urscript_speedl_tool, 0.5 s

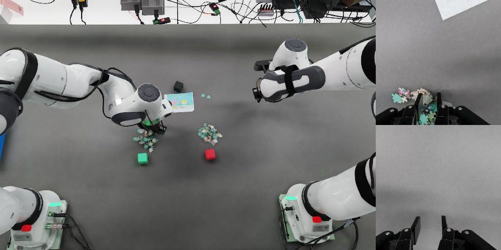R 360 944 540, 0 100 0, 99 0 16, 35. L -149 999 396, -10 99 1, 95 10 -30, 25. Camera 1024, 2 92 40, 100 -2 0

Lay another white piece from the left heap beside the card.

speedl(in_tool([0.000, 0.000, 0.000, 0.00, 0.00, 0.00]), a=5) # right
rq_move(154) # right
speedl(in_tool([-0.001, -0.001, 0.000, 0.00, 0.00, 0.00]), a=5) # left
rq_move(185) # left
